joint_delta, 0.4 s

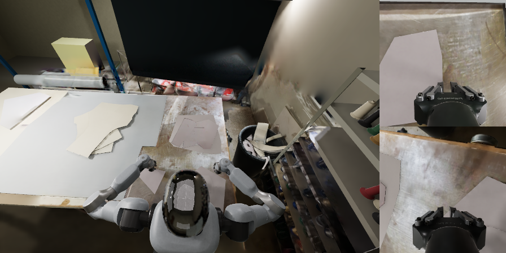R joints -35 40 -21 106 145 27 70, 467 -223 38, 31 8 -95, -92 -25 -32, 14. L joints 56 -34 0 -103 -146 -19 -66, 463 298 14, 32 -6 -95, 93 -18 32, 18. Camera -130 -2 1260, 66 1 -75, 6 -100 3

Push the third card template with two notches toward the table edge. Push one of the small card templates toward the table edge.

R480485505521502507476501 L506504500496498496499501
